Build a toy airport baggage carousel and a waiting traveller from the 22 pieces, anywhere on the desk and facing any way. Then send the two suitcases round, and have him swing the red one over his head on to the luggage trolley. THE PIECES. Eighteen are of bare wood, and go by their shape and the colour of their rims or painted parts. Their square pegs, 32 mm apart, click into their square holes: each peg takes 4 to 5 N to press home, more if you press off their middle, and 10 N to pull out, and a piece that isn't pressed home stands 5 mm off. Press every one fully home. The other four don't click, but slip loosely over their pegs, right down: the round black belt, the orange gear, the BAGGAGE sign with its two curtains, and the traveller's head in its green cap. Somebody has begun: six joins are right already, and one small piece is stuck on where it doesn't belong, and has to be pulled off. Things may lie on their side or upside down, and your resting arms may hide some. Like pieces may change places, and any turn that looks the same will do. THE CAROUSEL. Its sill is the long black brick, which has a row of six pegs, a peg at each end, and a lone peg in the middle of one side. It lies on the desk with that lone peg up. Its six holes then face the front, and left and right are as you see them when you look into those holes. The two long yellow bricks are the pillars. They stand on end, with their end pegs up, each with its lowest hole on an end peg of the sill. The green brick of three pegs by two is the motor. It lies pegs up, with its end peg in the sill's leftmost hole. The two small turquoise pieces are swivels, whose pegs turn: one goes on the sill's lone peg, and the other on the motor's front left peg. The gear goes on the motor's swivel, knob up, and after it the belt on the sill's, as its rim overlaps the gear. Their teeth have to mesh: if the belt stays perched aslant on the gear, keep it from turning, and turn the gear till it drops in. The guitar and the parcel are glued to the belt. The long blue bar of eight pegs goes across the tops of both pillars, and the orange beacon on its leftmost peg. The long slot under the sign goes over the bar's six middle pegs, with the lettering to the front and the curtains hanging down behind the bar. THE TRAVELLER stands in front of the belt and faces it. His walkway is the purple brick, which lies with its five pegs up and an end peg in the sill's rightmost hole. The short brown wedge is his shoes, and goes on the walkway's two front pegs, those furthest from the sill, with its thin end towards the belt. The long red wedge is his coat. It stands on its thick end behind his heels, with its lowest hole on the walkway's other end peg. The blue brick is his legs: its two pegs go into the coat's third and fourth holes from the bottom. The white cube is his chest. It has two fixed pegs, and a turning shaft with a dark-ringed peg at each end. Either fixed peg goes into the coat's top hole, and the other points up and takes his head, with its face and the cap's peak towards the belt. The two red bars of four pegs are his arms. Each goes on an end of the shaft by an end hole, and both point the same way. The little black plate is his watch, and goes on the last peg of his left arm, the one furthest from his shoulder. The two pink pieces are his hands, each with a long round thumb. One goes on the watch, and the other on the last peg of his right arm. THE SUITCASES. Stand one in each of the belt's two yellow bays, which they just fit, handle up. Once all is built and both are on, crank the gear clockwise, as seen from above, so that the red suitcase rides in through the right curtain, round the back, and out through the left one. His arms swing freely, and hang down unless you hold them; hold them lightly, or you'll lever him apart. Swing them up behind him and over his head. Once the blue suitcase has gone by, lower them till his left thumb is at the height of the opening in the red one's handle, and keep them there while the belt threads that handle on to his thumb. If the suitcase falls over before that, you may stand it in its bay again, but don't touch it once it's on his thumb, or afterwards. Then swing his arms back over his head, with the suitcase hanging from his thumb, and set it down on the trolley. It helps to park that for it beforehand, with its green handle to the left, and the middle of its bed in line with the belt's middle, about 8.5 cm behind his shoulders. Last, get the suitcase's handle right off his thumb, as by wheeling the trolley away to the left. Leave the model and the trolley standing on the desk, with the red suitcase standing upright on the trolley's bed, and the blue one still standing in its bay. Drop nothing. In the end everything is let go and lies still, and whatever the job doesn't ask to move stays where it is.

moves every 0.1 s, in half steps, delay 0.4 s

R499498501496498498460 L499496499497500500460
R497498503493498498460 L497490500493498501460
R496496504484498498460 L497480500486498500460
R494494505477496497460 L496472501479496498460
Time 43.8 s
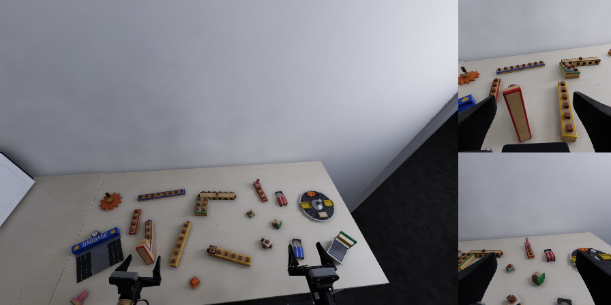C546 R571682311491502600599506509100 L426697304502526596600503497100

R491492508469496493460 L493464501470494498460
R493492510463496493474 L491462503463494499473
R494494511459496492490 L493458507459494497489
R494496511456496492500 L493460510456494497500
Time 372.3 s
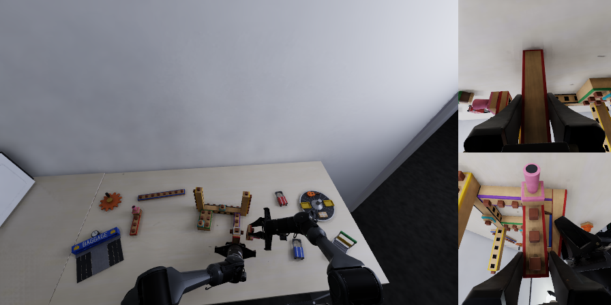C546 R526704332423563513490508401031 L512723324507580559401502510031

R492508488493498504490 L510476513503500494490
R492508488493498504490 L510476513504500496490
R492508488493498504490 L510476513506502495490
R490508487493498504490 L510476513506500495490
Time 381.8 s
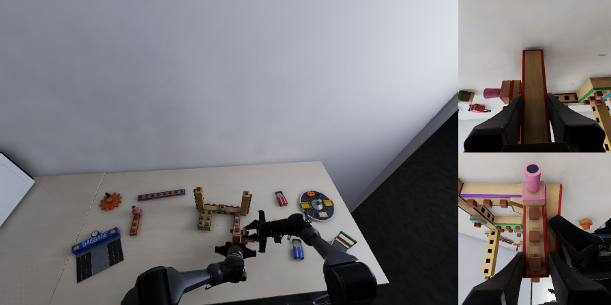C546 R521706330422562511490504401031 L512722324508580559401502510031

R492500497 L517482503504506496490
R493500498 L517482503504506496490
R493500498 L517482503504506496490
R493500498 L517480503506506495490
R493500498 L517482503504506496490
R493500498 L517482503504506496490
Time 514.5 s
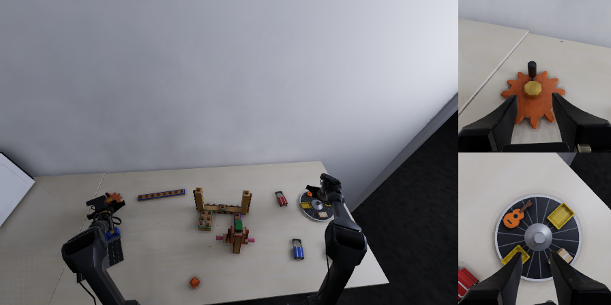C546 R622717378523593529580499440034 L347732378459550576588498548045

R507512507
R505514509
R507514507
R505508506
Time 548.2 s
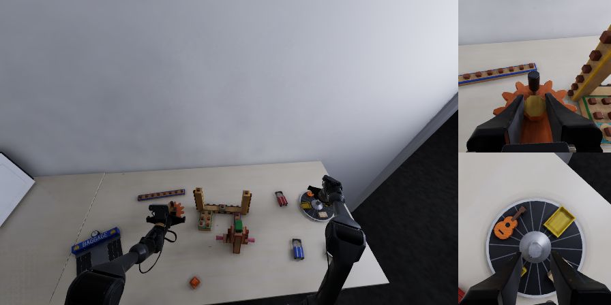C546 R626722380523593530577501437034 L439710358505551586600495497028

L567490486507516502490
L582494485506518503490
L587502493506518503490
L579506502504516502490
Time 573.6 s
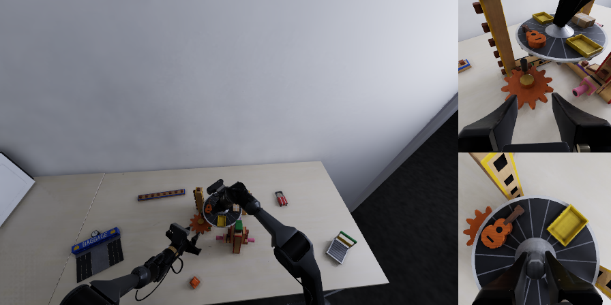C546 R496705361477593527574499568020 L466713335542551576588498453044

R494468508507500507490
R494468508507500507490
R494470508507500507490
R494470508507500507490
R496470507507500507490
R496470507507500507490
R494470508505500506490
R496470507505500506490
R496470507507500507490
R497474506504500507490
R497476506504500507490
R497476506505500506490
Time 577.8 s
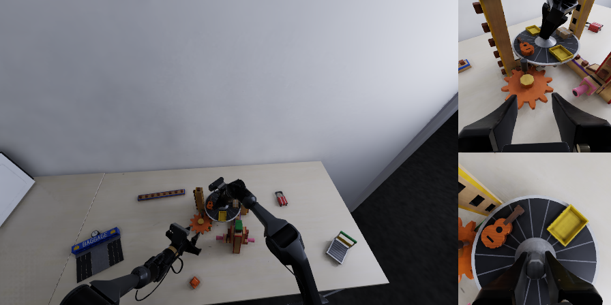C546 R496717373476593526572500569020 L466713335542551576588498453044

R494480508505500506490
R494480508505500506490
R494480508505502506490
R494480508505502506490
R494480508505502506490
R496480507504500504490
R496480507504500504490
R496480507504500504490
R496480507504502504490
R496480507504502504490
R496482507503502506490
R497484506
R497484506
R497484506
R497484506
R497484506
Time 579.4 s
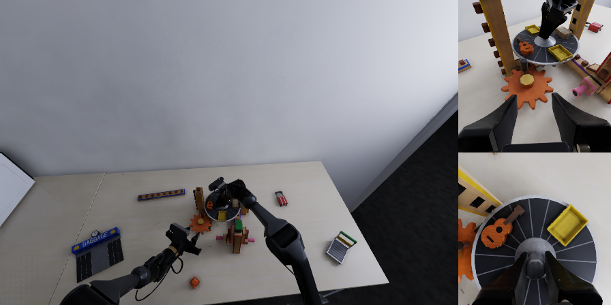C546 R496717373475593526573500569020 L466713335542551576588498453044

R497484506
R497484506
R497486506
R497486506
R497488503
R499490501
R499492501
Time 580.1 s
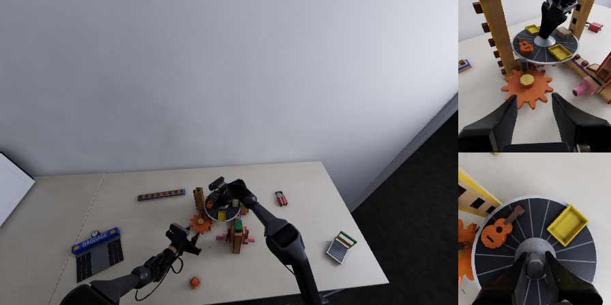C546 R496717374475593526573501568020 L466713335542551576588498453044

R499492501
R499494501
R499492501
R499498501501504499490
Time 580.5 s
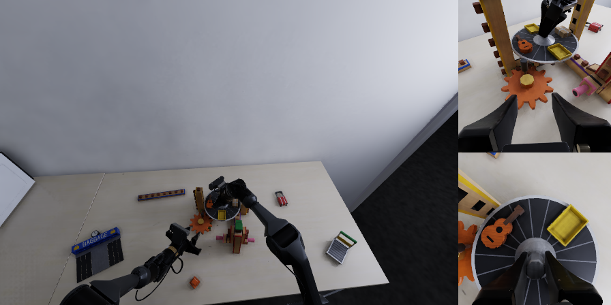C546 R495716374474593527573501568020 L466713335542551576588498453044

R497502500501510499490
R497504500501508499490
R496506498
R497510497
R496514496
R497518494
R497518494
R497522494
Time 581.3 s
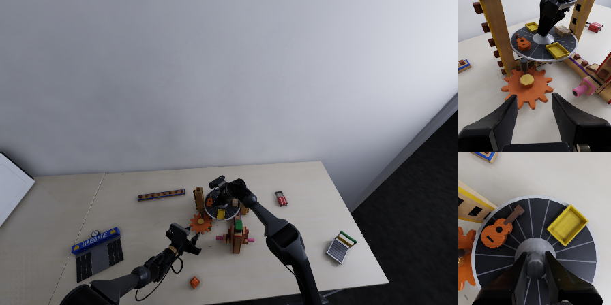C546 R496716375474592528576502564020 L466713335542551576588498453044

R497522494
R497522494
R497522494
R497520494
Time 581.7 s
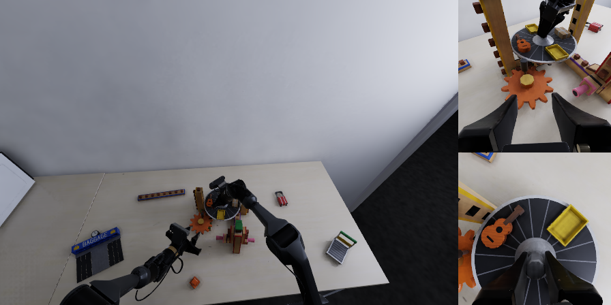C546 R496717375474592529577501564020 L466713335542551576588498453044

R497518494
R497518494
R497518494
R497518494
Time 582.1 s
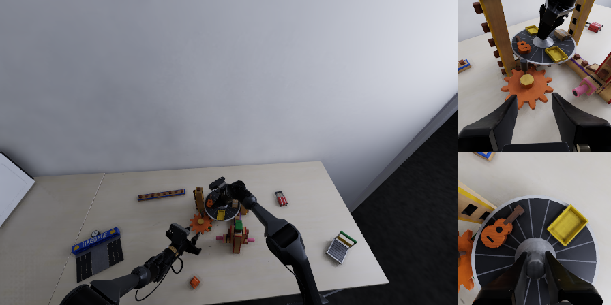C546 R496718375474592529577501564020 L466713335542551576588498453044

R497516494
R499516496
R499516496
R499516496
R499516496
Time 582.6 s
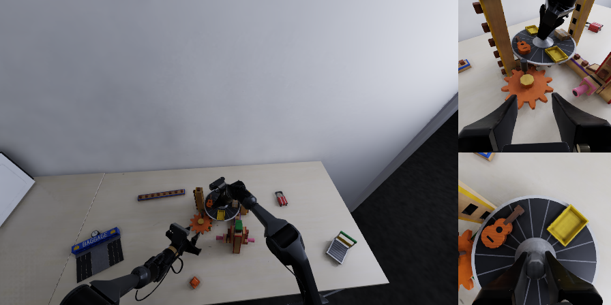C546 R495718375475592530576500565020 L466713335542551576588498453044

R499516496
R499514496
R499514496
R499514496
R499514496
R499514496
R499514496
R499514496
R503502500
R506492500499502499490
R507486502
R507480502
R507478502501502499490
R508476503
R508476503
R507476502
R507476502
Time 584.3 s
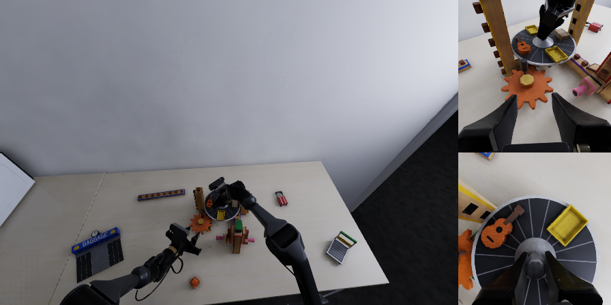C546 R495718375475592530576500565020 L466713335542551576588498453044

R507478502
R507476502
R507476502
R507476502
R507476502
R507476502
R506478500
R504480502
R503480503
R501482504
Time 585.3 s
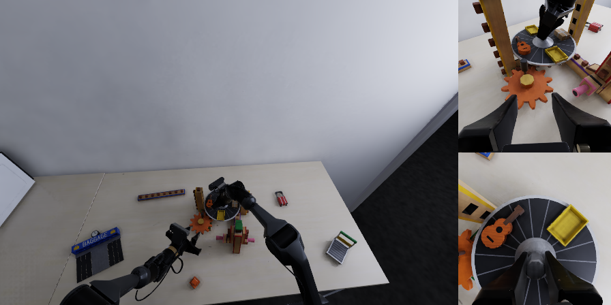C546 R496718375476592530576499565020 L466713335542551576588498453044

R501484504
R501484504
R501484504
R501484504
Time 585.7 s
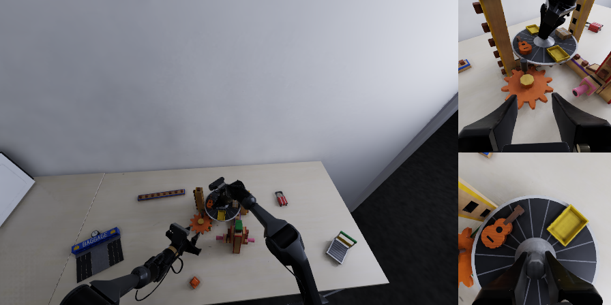C546 R496717374476593529576499565020 L466713335542551576588498453044

R501484504
R501484504
R503486503
R503490503
R503496503
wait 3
R501506499497502500490
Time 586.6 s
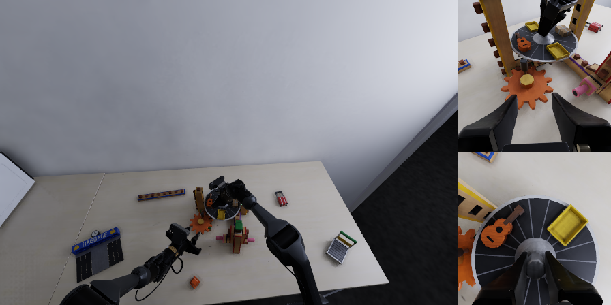C546 R496715375476592530576499565020 L466713335542551576588498453044

R499512496
R497516494494500500490
R497518494
R497516494
R497516494
R497516497
R497516497
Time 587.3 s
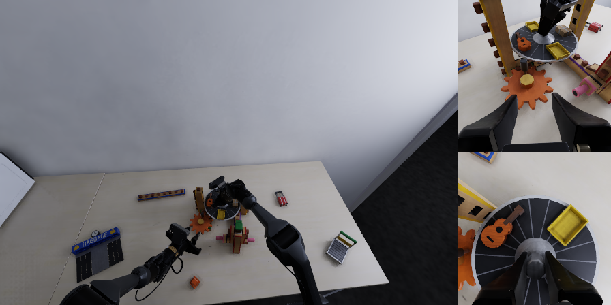C546 R496715375476592530577499564020 L466713335542551576588498453044

R496516496
R496516496
R497516497
R496514496
R496514496
R496514496
R496514496
R497514497
R497514497
R497516497
R497516494
R497516494
R499516496
R497516494
R496516496
R496516496
R499516496
R499516496
R497516494
R497516494
R499516496
R500518497
R503520500
R503520500
R501520499
R499520499
R499520499
R499520499
R499518499
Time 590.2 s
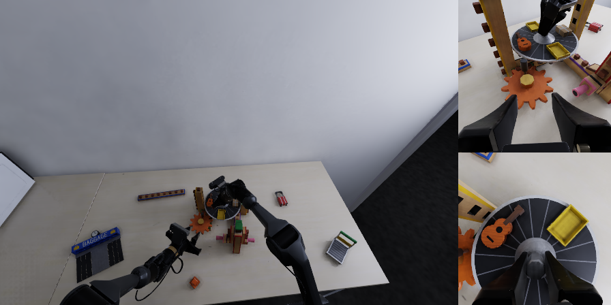C546 R496715375476592530577499564020 L466713335542551576588498453044

R499516499
R499514499
R499508499
R499504499
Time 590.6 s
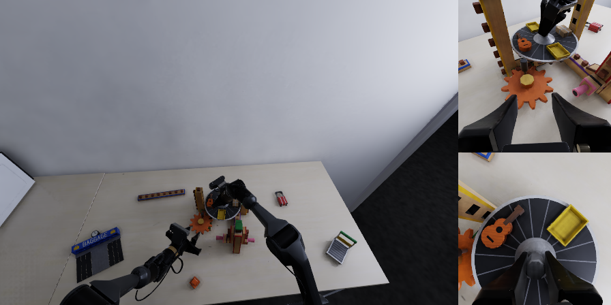C546 R496716375476593529577499564020 L466713335542551576588498453044

hold
hold
R497506497
R495510494499502499490
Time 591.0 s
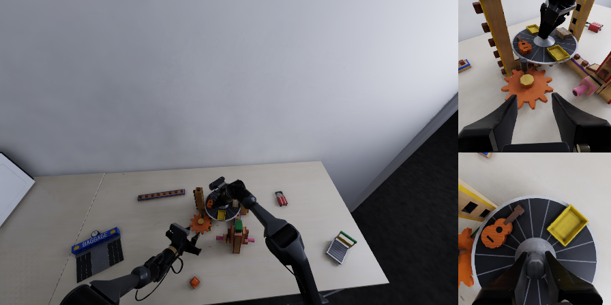C546 R496717374476593528576500565020 L466713335542551576588498453044

R493508496
R493504496
R493502496
R494502497
R494502497
R494502497
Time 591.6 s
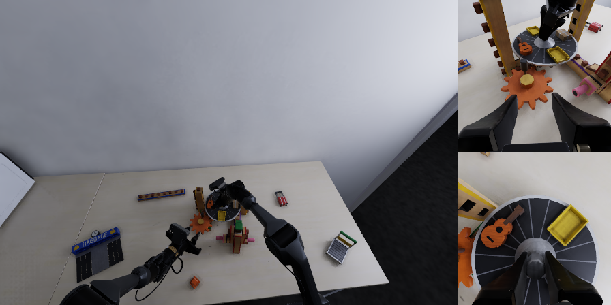C546 R496718374477593528577500564020 L466713335542551576588498453044

R493502496
R493502496
R494502497
R494502497
R494502497
R493502496
R494502497
R496502498
R496502498
R496502498
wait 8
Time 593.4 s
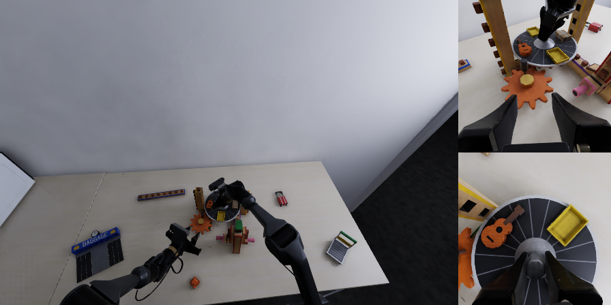C546 R496719374477593528577500564020 L466713335542551576588498453044

R500502500
R500506500
R500508500
R499512499
R499514499
R500512497
R500512497
R500510497
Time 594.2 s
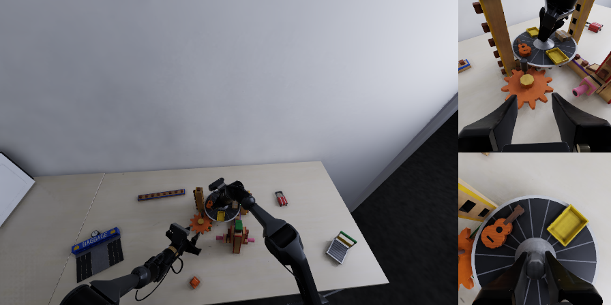C546 R496719374477593528577500564020 L466713335542551576588498453044

R501506499
R500504497
R499504499
R500504497
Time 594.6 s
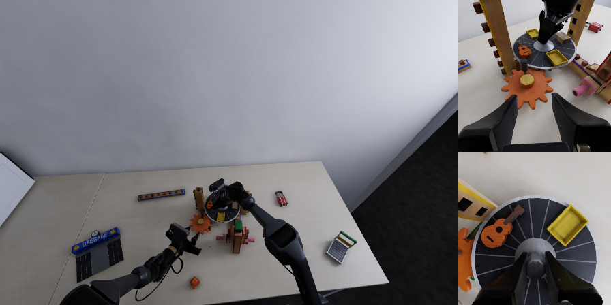C546 R496721374477593528577500564020 L466713335542551576588498453044

R501504499
R500504497
R500504497
R501504499
R501504499
R500504497
R500504497
R500504497
R501504499
R500504497
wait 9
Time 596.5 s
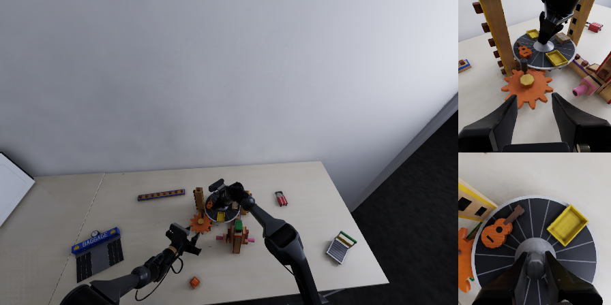C546 R496721374477593528577500564020 L466713335542551576588498453044

hold
R500502500500498500518
R500502500500498500518
R501502499499498501512
R506506497
R507506496
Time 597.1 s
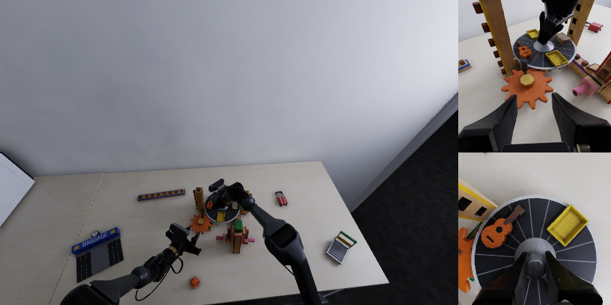C546 R495721374477593529577500564024 L466713335542551576588498453044

R506508495
R512492492
R517478489497502497500
R525454480
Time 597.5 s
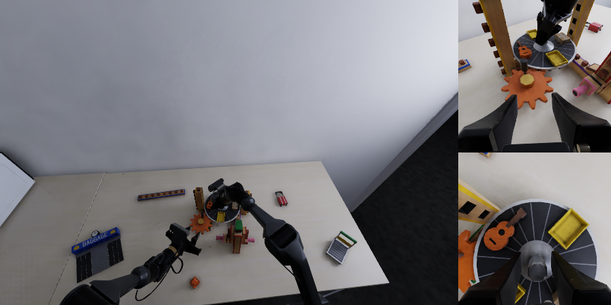C546 R495720374475592530577500564036 L466713335542551576588498453044

R532438473493502496500
R545422455492502494518
R555412442492502494518
R568406433493502496509
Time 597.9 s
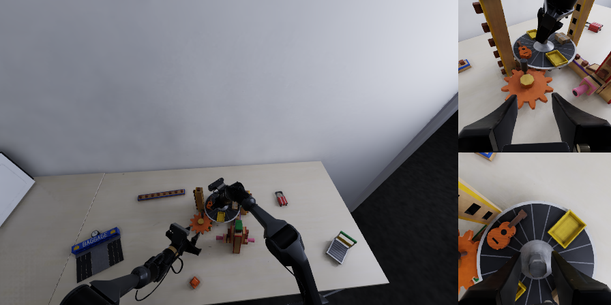C546 R495716374474591531576500564036 L466713335542551576588498453044

R577412427493504496500
R585436439492508494500
R592458452490512493500
R593474462489514491500
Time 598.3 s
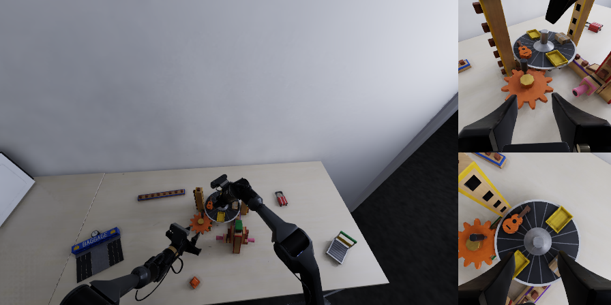C546 R500699366474591531576500565053 L466713335542551576588498453044

R572492474490510493500
R573496475490512493500
R583500474490516493500
R596498470490518493500
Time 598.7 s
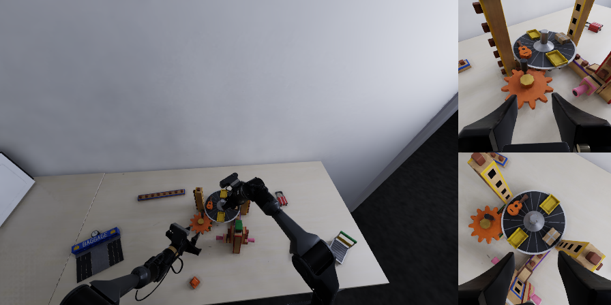C546 R511688358475591532579500562054 L466713335542551576588498453044

R577500477490514493500
R577504477490516493500
R586508471490518493500
R597508466487520493500
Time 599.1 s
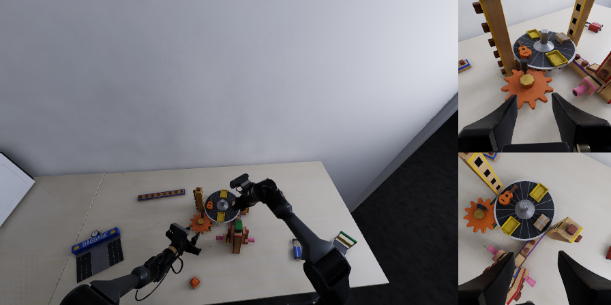C546 R522685354478592532583500556054 L466713335542551576588498453044

R576508473490516493500
R574510471489516494500
R582514464489518494500
R593516459487522493500
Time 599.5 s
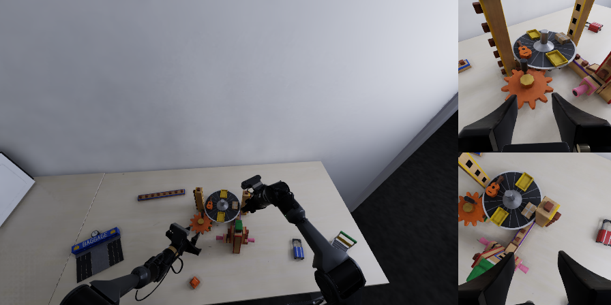C546 R533683351481593533587500549054 L466713335542551576588498453044

R570514467489516494500
R569518462489518494500
R576520456487520495500
R588522450487524495500
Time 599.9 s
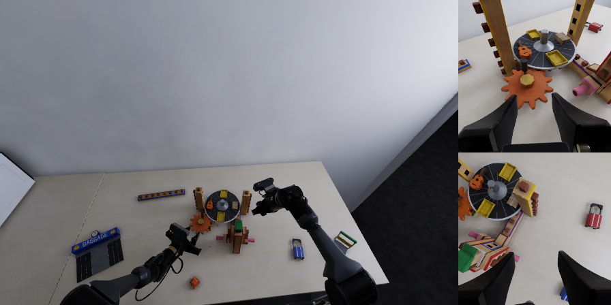C546 R544683347485593533591500541054 L466713335542551576588498453044

R566518462489518494500
R564522457489518494500
R568528450487520495500
R580532442487526495500
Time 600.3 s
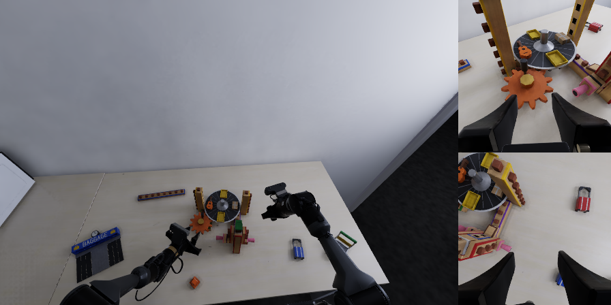C546 R554684341489594532595500532054 L466713335542551576588498453044

R559524458489520497500
R555528456489520497500
R559536449486522497500
R567544440486526497500
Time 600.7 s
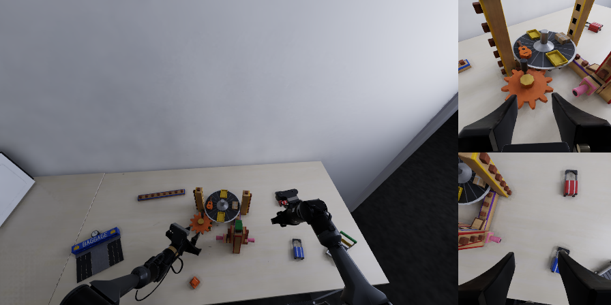C546 R563687335493595531598500522054 L466713335542551576588498453044

R551534455489518497500
R545538457487518498500
R548548455486520497500
R554558446483524497500
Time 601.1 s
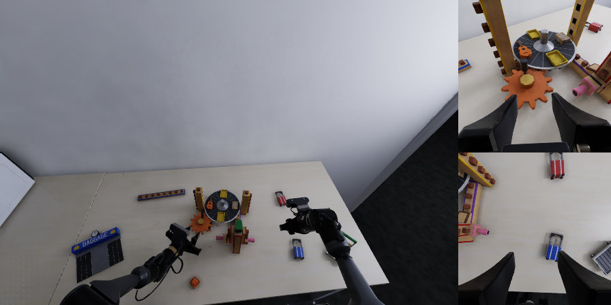C546 R572691327497596528599500511054 L466713335542551576588498453044

R541544459486518497500
R533554474483516500500
R530568482479514501500
R530586485476514501500
